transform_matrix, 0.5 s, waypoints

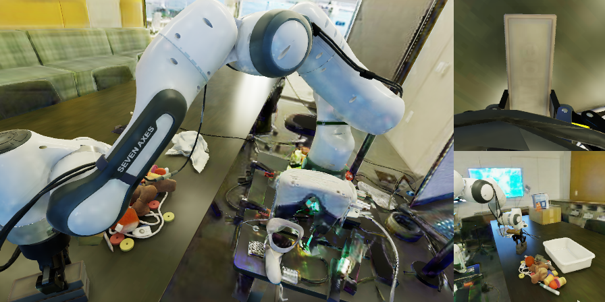R 536 475 88, 0 0 -100, 65 -76 0, 48. Camera 181 650 622, 17 -84 -52, -95 -28 14
matrix: 0.756 0.654 -0.003 0.536 0.654 -0.756 -0.002 0.475 -0.003 -0.001 -1.000 0.088; gripper: 0.048

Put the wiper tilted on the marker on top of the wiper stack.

matrix: 0.751 0.660 0.000 0.536 0.660 -0.751 -0.007 0.475 -0.005 0.005 -1.000 0.088; gripper: 0.076
